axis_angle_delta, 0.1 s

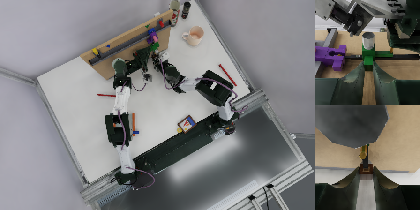R 514 -123 69, 100 6 -7, 6 -100 -1, 22. L 513 -97 180, -1 -100 0, -6 0 -100, 14. Camera 166 55 958, 10 -6 -99, -49 -87 1

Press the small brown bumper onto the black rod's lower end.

right position: 0.2 0.1 0.6; rotation: -0.03 -0.36 -0.93 0.5; gripper: 0.0
left position: 0.0 0.0 0.0; rotation: -0.06 -0.58 0.82 0.1; gripper: 0.0
